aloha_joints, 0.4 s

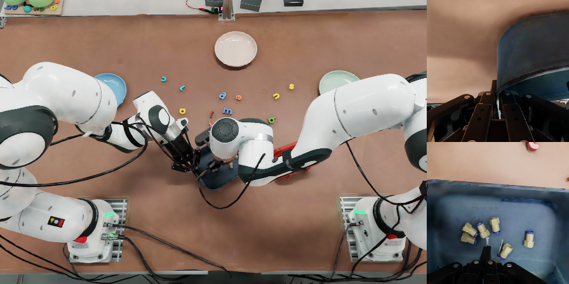R joints 40 29 31 -117 -25 140 53, 201 35 65, 2 0 -100, 57 -82 1, 1. L joints -14 17 -29 -145 -60 133 -17, 164 140 58, -60 -45 -66, 49 -86 14, 5. Camera -50 57 1034, 33 1 -94, -1 -100 -2
[-0.250, 0.302, -0.514, -2.537, -1.053, 2.313, -0.304, 0.06, 0.704, 0.506, 0.534, -2.047, -0.438, 2.452, 0.919, 0.02]

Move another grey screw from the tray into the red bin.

[-0.250, 0.302, -0.514, -2.537, -1.053, 2.313, -0.304, 0.00, 0.629, 0.321, 0.590, -2.148, -0.311, 2.334, 0.862, 0.00]
